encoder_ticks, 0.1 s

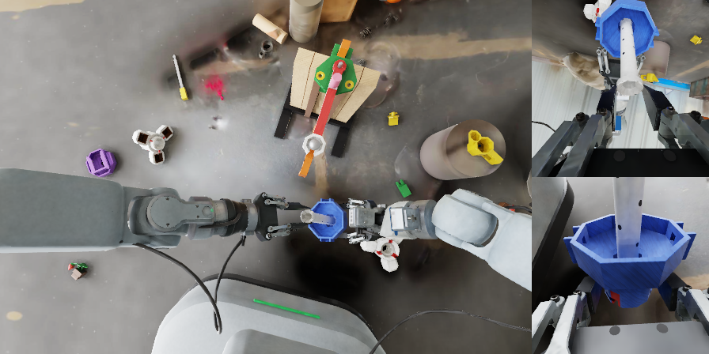R joints 10 42 -98 97 40 3 -30, 263 -71 177, -21 61 -76, 97 21 -10, 58. L joints 154 32 -62 -122 116 15 2, 264 9 314, 18 -83 -52, 92 33 -21, 29. Camera 289 69 967, 5 7 -100, 23 -97 -5
2160,2523,937,3147,2500,2078,1707,58,3803,2413,1337,659,3365,2222,2065,29

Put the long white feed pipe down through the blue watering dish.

2160,2523,937,3147,2500,2078,1707,17,3798,2447,1361,670,3354,2248,2083,0
